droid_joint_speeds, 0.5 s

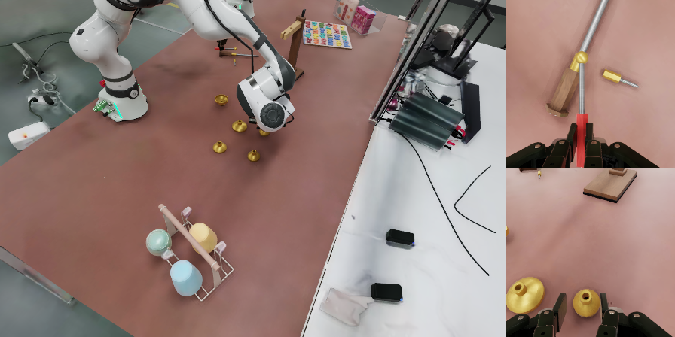R joints 13 38 -16 -98 51 104 -140, 582 -371 93, -26 66 -71, 93 37 0, 41. L joints -59 16 -18 -134 14 148 -142, 128 31 75, 4 3 -100, 82 -57 2, 14. Camera 848 -1136 859, -22 56 -80, 89 45 7

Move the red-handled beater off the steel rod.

[0.00, 0.00, 0.00, 0.00, 0.00, 0.00, 0.00, 0.54, -0.23, 0.25, 0.07, 0.39, 0.26, -0.25, 0.37, 0.99]
